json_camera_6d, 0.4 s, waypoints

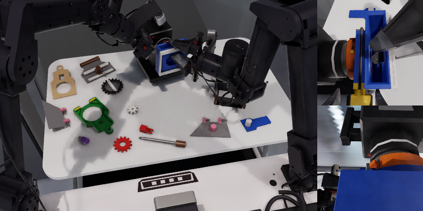R 39 -157 865, -84 -42 34, 0 63 78, 37. L -23 -166 862, 60 20 78, 42 75 -51, 38. Camera 698, 0 -65 -76
{"right": {"position": [0.039, -0.157, 0.865], "rotation": [0.540, -0.656, 0.527, 0.005, 0.628, 0.778], "gripper": 0.037}, "left": {"position": [-0.023, -0.166, 0.862], "rotation": [0.686, -0.632, -0.362, 0.419, 0.749, -0.514], "gripper": 0.038}}

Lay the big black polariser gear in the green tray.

{"right": {"position": [0.048, -0.149, 0.862], "rotation": [0.544, -0.663, 0.514, 0.025, 0.625, 0.780], "gripper": 0.036}, "left": {"position": [-0.033, -0.160, 0.857], "rotation": [0.715, -0.613, -0.336, 0.402, 0.753, -0.520], "gripper": 0.038}}
